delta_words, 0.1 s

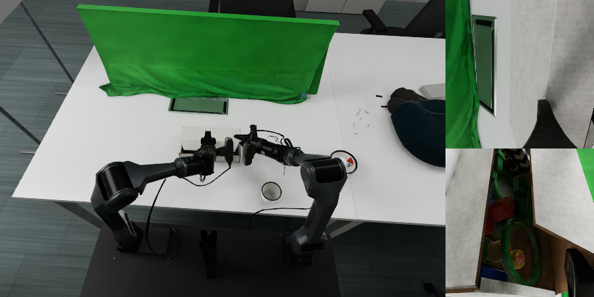R 77 815 555, -76 33 56, 1 -86 51, 3. L -35 801 501, 1 71 71, 1 71 -71, 41. Camera 934, 2 85 52, 100 -2 0

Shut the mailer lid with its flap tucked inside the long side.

R right 0 tipaway 0 close 3 L left 2 up 7 away 2 ccw 1 open 1
